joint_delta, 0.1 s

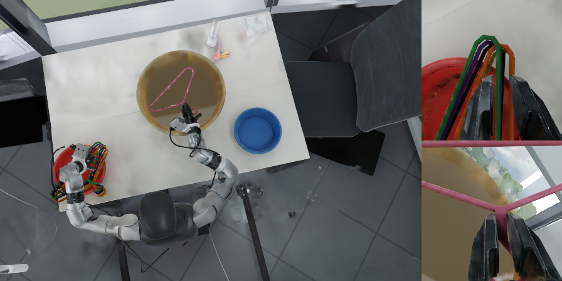R joints -60 -50 31 -16 22 54 -8, 442 -143 239, 99 10 -13, 17 -65 74, 11. L joints -49 81 -16 9 -35 66 -57, 329 285 159, 48 -29 -83, -50 -87 1, 16. Camera 25 -171 1478, 20 -4 -98, -20 -98 0

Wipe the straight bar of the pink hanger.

R420431667490377499546489 L500500500500500500500501
